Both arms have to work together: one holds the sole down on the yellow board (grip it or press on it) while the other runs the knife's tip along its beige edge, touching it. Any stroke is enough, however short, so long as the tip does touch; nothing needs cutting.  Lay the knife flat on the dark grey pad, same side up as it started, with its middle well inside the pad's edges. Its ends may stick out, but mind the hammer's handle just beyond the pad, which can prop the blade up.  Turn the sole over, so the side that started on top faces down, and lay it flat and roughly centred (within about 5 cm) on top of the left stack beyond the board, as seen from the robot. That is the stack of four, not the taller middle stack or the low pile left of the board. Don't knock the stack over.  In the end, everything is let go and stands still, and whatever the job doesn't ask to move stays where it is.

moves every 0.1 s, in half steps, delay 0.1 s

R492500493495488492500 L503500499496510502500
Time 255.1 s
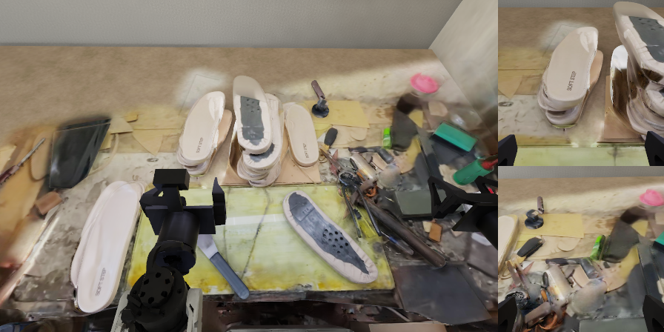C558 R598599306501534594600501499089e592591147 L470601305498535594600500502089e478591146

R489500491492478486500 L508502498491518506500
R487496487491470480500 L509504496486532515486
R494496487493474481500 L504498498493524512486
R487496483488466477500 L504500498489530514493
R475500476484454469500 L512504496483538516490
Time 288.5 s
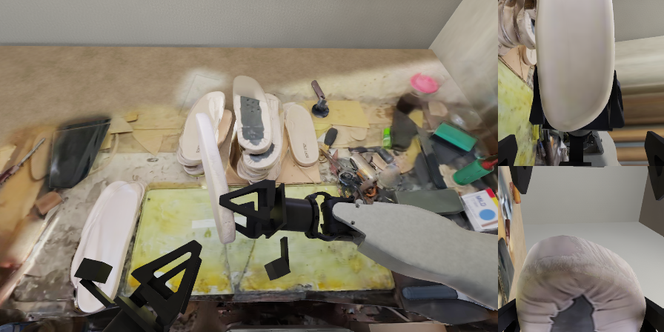C558 R484592288401483502517401498078e632580236 L479590270556510582518402500089e461570118

R501496503
R501496503
hold
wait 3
L515504521498498499500
L528508535
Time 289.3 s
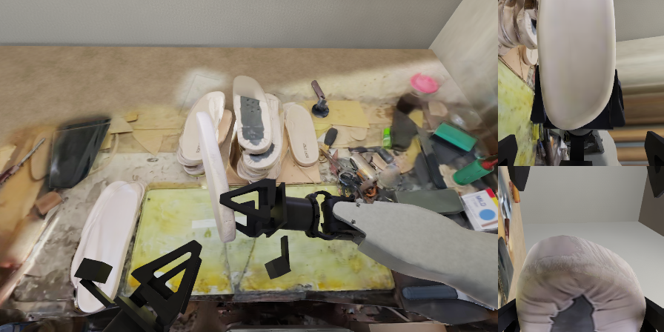C558 R484592288402483502517402498078e632580236 L480590270556511582519402500089e461570119

L528502538
L519498535
L513502529
L516504524e495516520
L512502519499498497500e492510516
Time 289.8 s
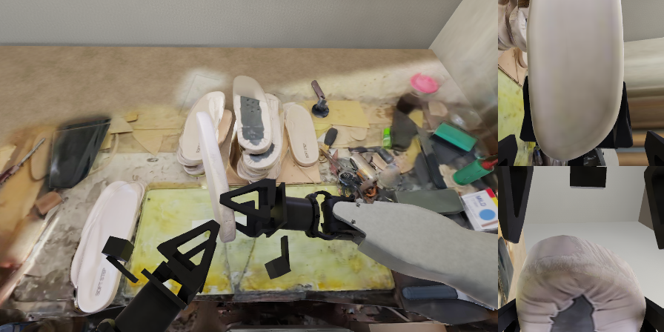C558 R484592288402483502517402498078e632580236 L485591278555510583518402500089e462576124

L510502515
L508502514
L507502516
L510502515
L507502516
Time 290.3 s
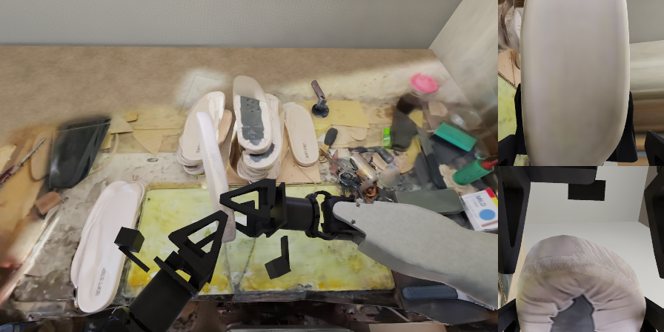C558 R484592288402483502517402498078e632580236 L488591281555510583517401501089e462578127

L505502510
L503500507
hold
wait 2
L500504500500500500496
L500508500
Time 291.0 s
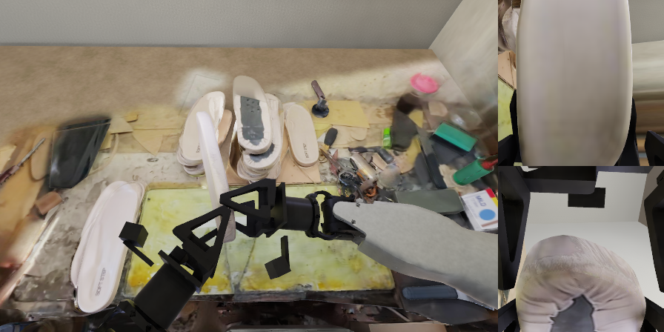C558 R484592288402483502517402498078e632580236 L488591282555510583517401501088e462579129

L499508502500500500460
L500504500500500500460
L500500500502500501460
L500500500502500501460
L500500500500500500460
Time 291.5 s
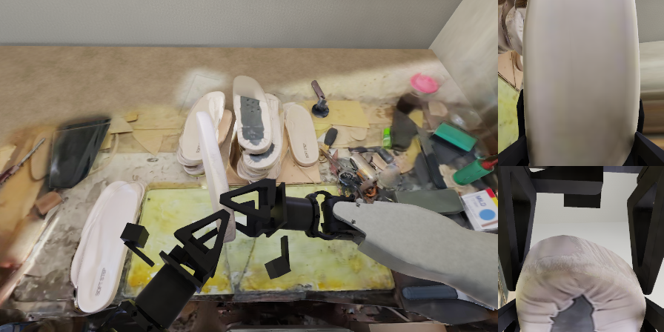C558 R484592288402483502517402497078e632580236 L488592282555510583517401501069e462579129

L500500500500500500460
hold
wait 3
R500500500500500500514
R500500500500500500512
R500502500500500500511
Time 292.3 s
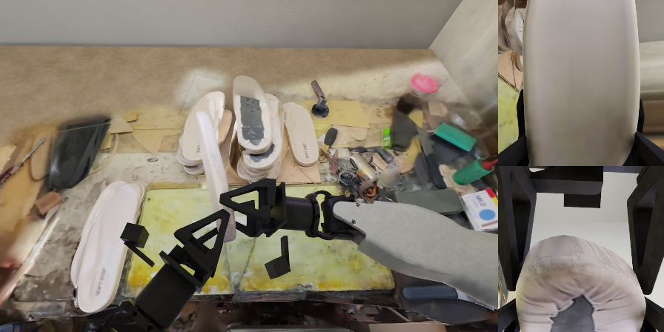C558 R484592288402482502518402498082e632580236 L488593282555511583517401501069e462579129

hold
hold
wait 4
R531506500
R561512500
R589516500 L490500513500502512490
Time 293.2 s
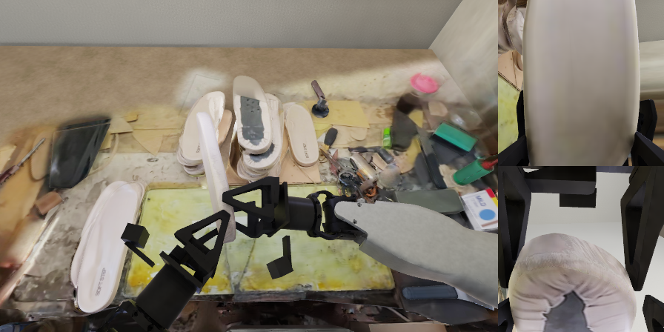C558 R487591288402481501519402497089e634579236 L488593282555511583517401501069e461579130

R599518502 L478502524500506523490
R608516500 L461496544502512539490
R614514497 L449492560502516550490
R620512498 L445492567502518555490e364498588
R622510499e573460453 L446488566502518555490e357482593
